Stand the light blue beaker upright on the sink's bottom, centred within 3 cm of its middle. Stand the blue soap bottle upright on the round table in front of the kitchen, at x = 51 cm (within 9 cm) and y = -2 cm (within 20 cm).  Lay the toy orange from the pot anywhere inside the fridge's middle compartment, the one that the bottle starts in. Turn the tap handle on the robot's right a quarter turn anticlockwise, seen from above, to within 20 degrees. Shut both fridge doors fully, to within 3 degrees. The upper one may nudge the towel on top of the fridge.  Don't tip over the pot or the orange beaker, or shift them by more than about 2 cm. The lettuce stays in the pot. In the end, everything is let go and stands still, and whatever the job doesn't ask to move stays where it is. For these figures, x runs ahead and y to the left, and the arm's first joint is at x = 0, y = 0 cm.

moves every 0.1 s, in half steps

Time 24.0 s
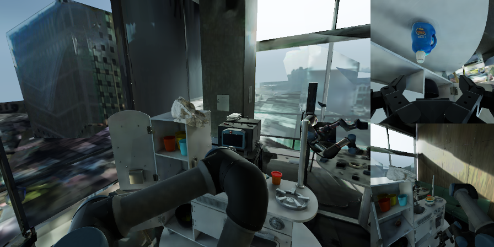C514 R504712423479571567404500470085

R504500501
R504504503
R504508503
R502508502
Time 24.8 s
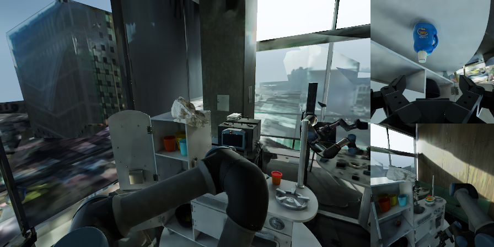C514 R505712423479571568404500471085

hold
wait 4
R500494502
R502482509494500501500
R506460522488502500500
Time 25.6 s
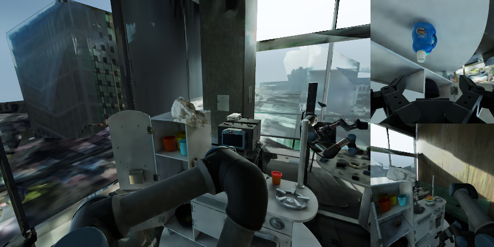C514 R504711423479571567404500471085

R508432538480504498500
R509400555474506497500
R504366572469512494500
R493334584466516489500
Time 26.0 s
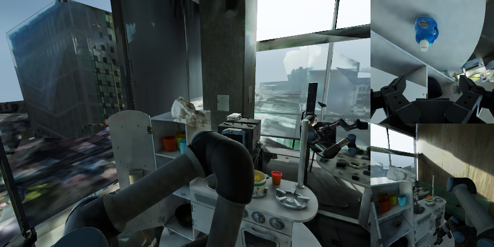C514 R505701429481578560404498473085

R478302596466522485500
R459276600469528479500
R462320578479524483500
R446304575484528480500
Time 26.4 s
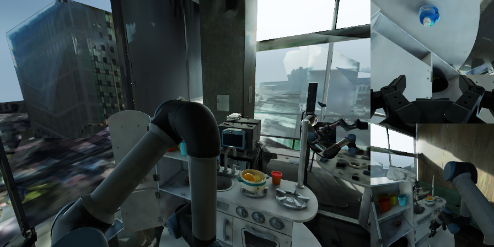C514 R502678440492586550402501482085

R428290571490534480500
R407264567495538476500
R423310550498532481500
R408300540504534480500
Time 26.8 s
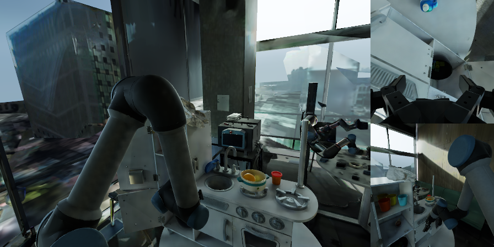C514 R493654448506588547401509496085

R400300529510536480500
R390292518516536481500
R386294509520536482500
R394312499521534486500
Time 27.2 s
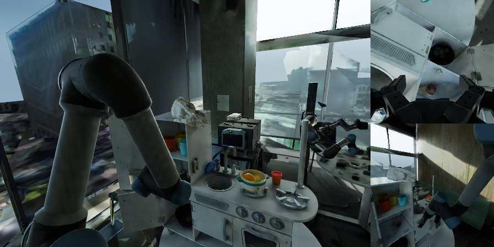C514 R480630451520585549402517511085

R410344492520528490500
R433384490518522493500
R455424491513514497500
R475456493509508498500
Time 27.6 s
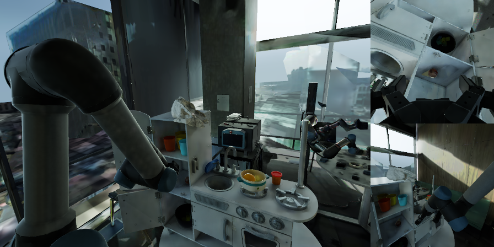C514 R471615450528580553404519522085

R487476495504504499500
R495488497
R498492500
R500494500
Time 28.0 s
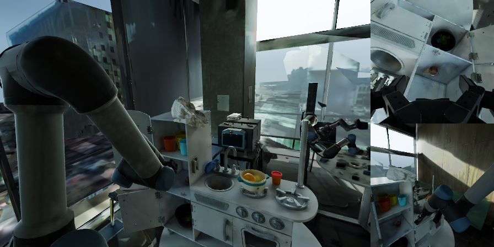C514 R470613450529579554405519523085

hold
hold
hold
R507488518502502498500
R522454564511510498500
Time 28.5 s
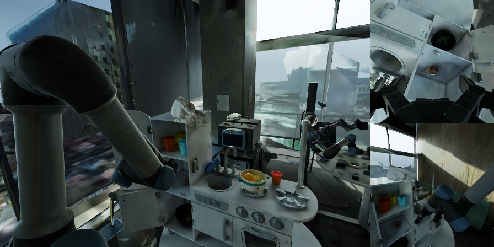C514 R470612450529579554405519524085

R536406622521520496500
R546354677534530495500
R538372655529526496500
R532348672535530497500
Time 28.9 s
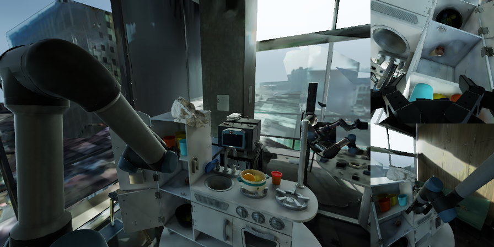C514 R475598467536572559408518535085

R521344666537528499500
R514360644533524501500
R507398604524518501500
R503436566514510501500
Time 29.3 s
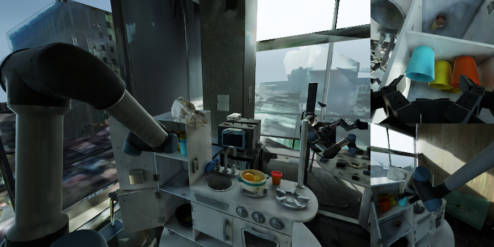C514 R477583482542565564412513545085

R501468535508506502500
R500488518
R500498510
R501502506
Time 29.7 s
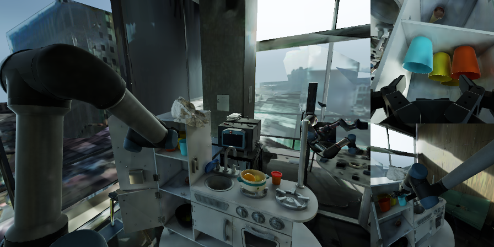C514 R477578486544563565413511548085

R501504504
hold
hold
hold
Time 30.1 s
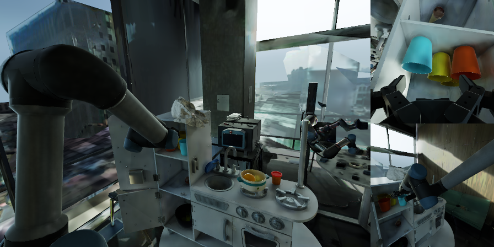C514 R477579487544563565413511548085

hold
hold
hold
R505504507500500500460
R511512515500500500460
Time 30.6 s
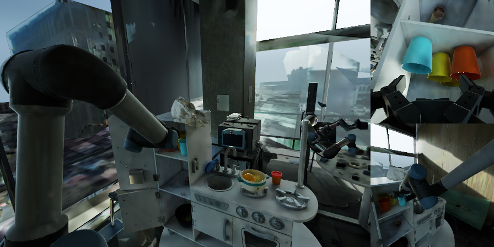C514 R477579487544563565413511548085

R518518522500500500460
R523522527
R525524530500500500460
R526526532500500500467
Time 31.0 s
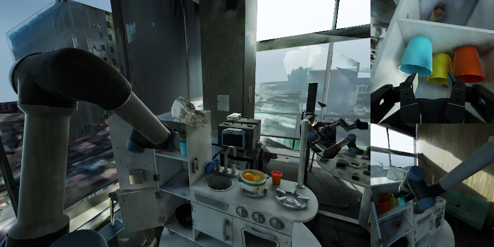C514 R479582490543563565413511548047

R526526532500500500482
R524524531500500500485
R523522529500500500489
R521520527
